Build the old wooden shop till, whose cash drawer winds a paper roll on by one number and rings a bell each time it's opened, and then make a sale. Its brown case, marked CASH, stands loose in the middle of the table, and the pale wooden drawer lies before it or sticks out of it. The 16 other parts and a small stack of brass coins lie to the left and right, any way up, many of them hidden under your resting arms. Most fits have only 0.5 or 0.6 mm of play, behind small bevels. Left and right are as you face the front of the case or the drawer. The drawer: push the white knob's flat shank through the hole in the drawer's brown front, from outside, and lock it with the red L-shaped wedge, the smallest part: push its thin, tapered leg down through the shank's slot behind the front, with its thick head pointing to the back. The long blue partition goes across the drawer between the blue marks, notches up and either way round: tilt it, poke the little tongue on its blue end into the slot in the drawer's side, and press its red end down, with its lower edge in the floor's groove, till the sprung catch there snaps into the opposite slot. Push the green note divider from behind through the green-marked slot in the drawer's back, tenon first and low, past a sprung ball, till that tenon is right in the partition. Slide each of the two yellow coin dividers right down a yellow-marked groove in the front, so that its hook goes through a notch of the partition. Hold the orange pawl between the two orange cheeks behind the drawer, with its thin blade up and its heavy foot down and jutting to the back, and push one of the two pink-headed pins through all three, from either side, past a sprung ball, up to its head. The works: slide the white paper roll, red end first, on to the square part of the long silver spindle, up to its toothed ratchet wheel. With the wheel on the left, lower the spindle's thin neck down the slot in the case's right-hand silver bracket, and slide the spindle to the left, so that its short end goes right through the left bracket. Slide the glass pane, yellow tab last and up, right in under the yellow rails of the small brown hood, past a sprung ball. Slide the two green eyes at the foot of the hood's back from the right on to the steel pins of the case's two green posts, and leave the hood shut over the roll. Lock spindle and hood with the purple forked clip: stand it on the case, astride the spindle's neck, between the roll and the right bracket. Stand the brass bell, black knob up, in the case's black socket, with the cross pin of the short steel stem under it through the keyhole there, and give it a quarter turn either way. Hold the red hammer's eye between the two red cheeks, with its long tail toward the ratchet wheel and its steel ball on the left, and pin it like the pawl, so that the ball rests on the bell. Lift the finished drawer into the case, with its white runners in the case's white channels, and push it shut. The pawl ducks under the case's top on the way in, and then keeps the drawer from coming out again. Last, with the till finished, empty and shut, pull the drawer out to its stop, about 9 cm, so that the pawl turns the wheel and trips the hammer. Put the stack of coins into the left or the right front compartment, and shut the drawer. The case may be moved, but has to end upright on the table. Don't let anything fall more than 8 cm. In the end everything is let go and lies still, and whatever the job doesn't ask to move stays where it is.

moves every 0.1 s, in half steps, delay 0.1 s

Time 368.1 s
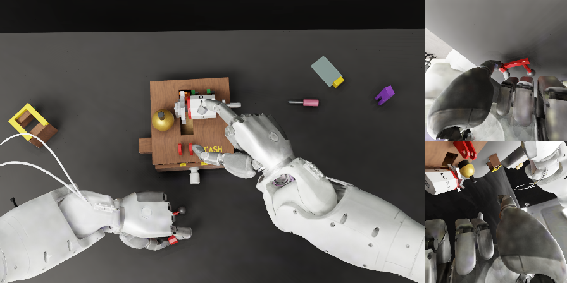C576 R496710305416548526484524404054e600670235 L481752259528593476588485546013e410651234

hold
L502502501
L502506501
L500508500
L500506500
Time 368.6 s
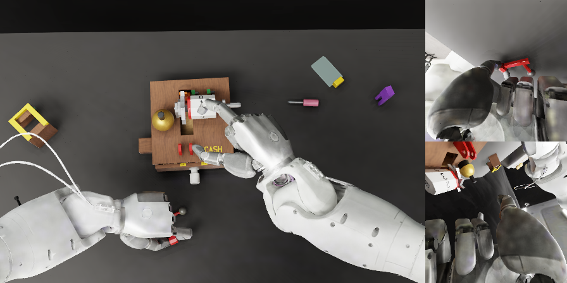C576 R496710305416548526484524404054e600670235 L481754259528593476588485545013e412651235

L502504501e511494510
Le511492510
hold
hold
hold
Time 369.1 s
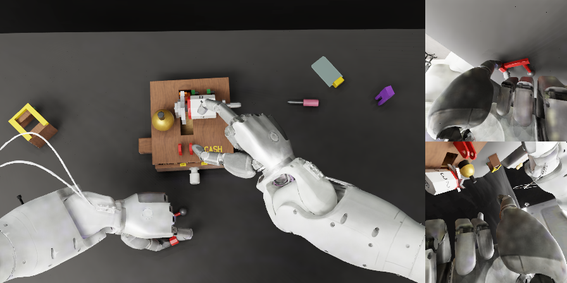C576 R496710305416548526484524404054e600670235 L481754259528593476588485545013e414650237

L499500502500498500516
L499500502500498500516
L499500502500500500511
hold
hold
hold
